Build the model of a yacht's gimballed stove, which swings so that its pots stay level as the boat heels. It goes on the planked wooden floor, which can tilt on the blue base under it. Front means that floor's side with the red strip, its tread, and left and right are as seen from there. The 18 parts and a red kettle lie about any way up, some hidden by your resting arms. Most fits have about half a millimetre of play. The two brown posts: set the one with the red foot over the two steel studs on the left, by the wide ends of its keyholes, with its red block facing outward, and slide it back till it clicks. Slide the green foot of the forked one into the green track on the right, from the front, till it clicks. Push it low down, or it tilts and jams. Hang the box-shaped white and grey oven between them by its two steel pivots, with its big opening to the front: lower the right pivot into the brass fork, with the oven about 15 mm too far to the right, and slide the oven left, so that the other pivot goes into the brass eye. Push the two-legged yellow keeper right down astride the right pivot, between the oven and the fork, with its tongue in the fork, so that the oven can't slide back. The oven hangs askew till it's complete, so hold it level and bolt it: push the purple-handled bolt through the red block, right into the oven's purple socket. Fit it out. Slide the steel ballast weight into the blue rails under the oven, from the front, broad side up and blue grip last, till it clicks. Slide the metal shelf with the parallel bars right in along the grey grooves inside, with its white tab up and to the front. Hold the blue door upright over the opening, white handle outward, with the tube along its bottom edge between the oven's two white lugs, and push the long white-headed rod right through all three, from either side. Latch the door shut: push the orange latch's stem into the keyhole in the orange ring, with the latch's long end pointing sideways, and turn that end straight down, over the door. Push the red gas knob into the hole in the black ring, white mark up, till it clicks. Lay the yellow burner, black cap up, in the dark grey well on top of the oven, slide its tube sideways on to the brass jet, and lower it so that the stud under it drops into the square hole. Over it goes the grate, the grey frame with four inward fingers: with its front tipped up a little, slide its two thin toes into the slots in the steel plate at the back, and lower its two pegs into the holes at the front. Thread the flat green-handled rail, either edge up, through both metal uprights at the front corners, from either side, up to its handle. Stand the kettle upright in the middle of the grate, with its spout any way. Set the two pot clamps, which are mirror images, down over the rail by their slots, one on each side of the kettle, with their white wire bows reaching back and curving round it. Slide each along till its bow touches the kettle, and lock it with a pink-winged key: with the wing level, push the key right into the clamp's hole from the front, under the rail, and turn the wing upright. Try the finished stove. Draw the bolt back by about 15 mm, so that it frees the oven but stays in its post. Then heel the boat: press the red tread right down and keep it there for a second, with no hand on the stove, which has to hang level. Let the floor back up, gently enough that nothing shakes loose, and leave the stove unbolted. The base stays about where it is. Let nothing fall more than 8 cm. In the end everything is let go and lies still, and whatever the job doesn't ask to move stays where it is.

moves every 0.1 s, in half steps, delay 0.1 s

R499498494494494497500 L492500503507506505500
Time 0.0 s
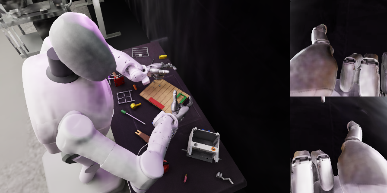C556 R547724409499498600417444497094e498682296 L536719447583488445551557565097e419681478

R497498490485488493500 L484500506515512509500
R496494480473480489500 L471498513528522517495
R493492473462470486500 L459498514539530524495
R495490466458468484500 L458494520543532524500e465430534
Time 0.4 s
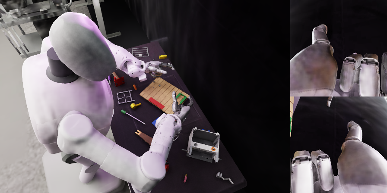C556 R546723406486514598414449495094e499675293 L531719448575506434554552566094e416674482

R495492468458468482500 L458496518541532526500
R495492468460470482481 L458498518541532526484
R493492471460470484481 L458496518541532524484
R493492471460468484478 L458496518541532524478
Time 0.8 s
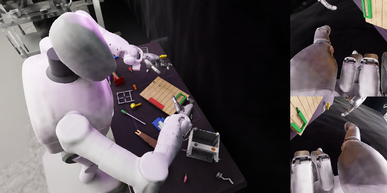C556 R544722399467549581410459488074e501662289 L521719451549545426562542566075e410659488

R493490471460468484487 L460496518541532524485
R495490468460470484495 L459496516541532526494
R493492471460468482500 L457496516541532526500
R493492471458468482500 L457496516541532526500
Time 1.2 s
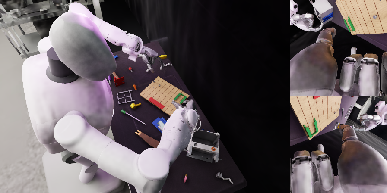C556 R542720393459572556409464479060e502654289 L513719454524571433570536562059e408650489

R493490471458468482500 L457496516541532526500
R494492478471476487500 L469496509530526519500
R497496486481484492500 L480498506519516512500
R497500494490494497500 L492500503511508505500
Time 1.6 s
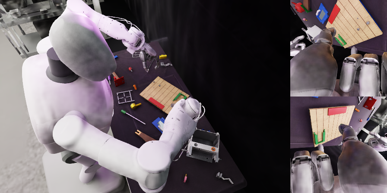C556 R541719387459587528411468469060e503647292 L505718457499587451576533556059e408644489

hold
hold
hold
hold
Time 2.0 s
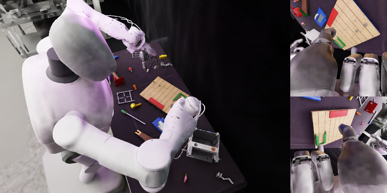C556 R541719387460588525411468469060e503646293 L504718457496589454577532555059e407644489

L480496502502500496495
L462494506503500492495
L429492517508498481487
L401488520510498475489
L392498523510498475500
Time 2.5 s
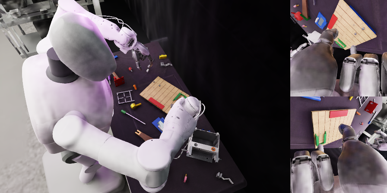C556 R541719387460588525411468469060e503646293 L493717458505591458580522556046e393645489

L394510522511498473500
L400536522510498475500
L407556519508498479500
L415570514506498481494
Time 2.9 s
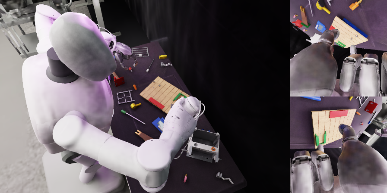C556 R541719387460588525411468469060e503646293 L471722463523591465582501557043e365650484

L421580514506498481494
L423584515508500483491
L425582513508500483494
L445560509505500487495
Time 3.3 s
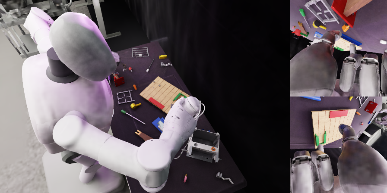C556 R541719387460588525411468469060e503646293 L454739466536589471581486557032e357651480

L462540504503500494500
L482520502
L496506500
hold
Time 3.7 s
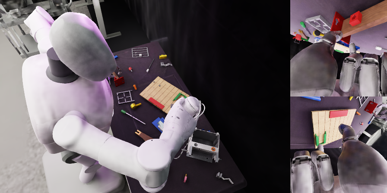C556 R541719387460588525411468469060e503646293 L448746467540588473580481557029e360651481

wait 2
L504520500498500498500
L508540495
L511542491500500498493
L511538491500500500493
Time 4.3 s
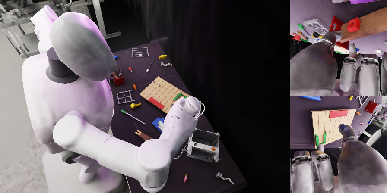C556 R541719387460588525411468469060e503646293 L449751466541587472580481557027e367652485

L507530493
L506520495
L502510498
hold
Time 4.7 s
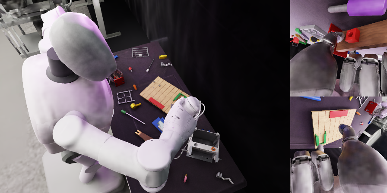C556 R541719387460588525411468469060e503646293 L450756465541587472580481557021e378654488

hold
hold
hold
L500500500500500500479
L500500500500500500479
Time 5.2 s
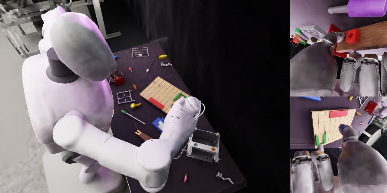C556 R541719387460588525411468469060e503646293 L450757465541587472580481557016e378654488

L500500500500500500492
L500500500500500500492
L500500500500500500492
L500496500
L500490500
L500480500
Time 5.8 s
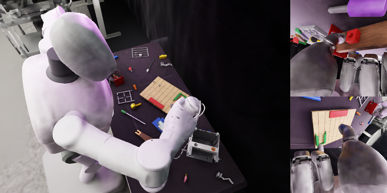C556 R541719387460588525411468469060e503646293 L450756465540587472580481557011e377653488

L502472500
L502464500
L500458500
L500474502
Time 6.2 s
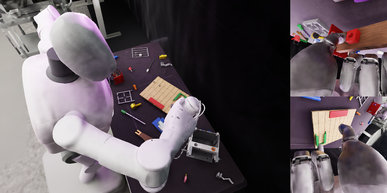C556 R541719387460588525411468469060e503646293 L450750465540587472580482557011e369652486

L502492502
hold
hold
R495504515502502504500 L508488499490494501492
R493508531505504510500 L516478496482490504492
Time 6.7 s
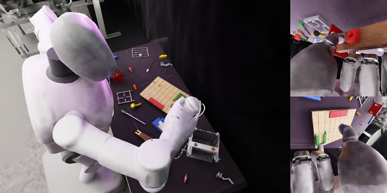C556 R541719387459588525411467469060e504647294 L451748465540587471579482558011e364651484

R486514562508508517500 L529462493467480509492
R478518585510512523500 L541448490453470513492
R473522593513512527500 L545442490451470511492
R475522593513512527500 L545444492451470511492
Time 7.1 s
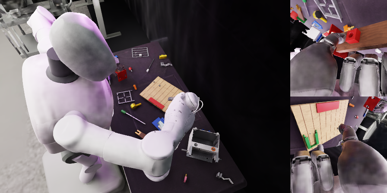C556 R537722401449579534414456473060e507651303 L457739463540580455569507573011e361651482

R475522593512514525508 L543450492449470511492
R475522593512514525508 L541454490449470511492
R475522591513512527506 L541466490449472509492
R473522593513512527500 L541474490446474507492
